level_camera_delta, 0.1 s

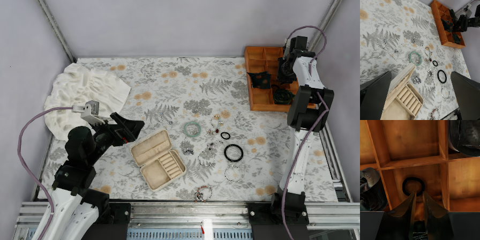R 425 920 738, 6 88 47, 99 3 -17, 12. L -176 727 416, 45 20 87, 73 -64 -23, 92. Camera 971, -2 86 51, 100 2 0

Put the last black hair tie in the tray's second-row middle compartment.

R488449482499494497499 L500500500
